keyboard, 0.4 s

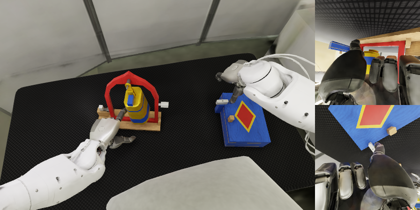R 279 654 418, 25 97 7, 23 1 -97, 92, tips -58 -43 201, -57 -149 201, -20 -77 99, -1 -80 93, 17 -86 82. L -119 730 296, 41 82 40, -23 -34 91, 92, tips -61 45 198, -62 155 198, -21 76 101, -1 78 95, 16 83 83. Camera 780, 0 88 47, 100 0 0

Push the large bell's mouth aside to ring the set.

R> z3 L> d1 r1 w1 z3
